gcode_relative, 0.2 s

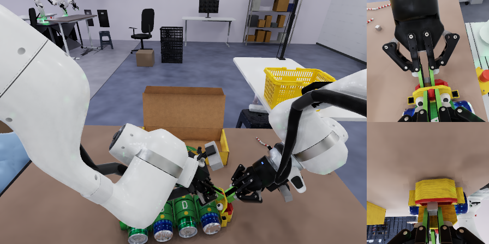R 296 -135 70, -10 70 -70, -99 -14 0, 16. L 284 -96 91, 11 -72 -69, -99 -16 1, 14. Camera -113 2 595, 84 1 -54, 2 -100 1

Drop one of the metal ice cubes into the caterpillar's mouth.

T1 G91 G1 X0.0 Y2.7 Z0.1 A4.1 B0.6 C0.0 S0.0
T2 G91 G1 X-0.3 Y0.5 Z0.1 A-0.4 B-0.2 C0.1 S0.0
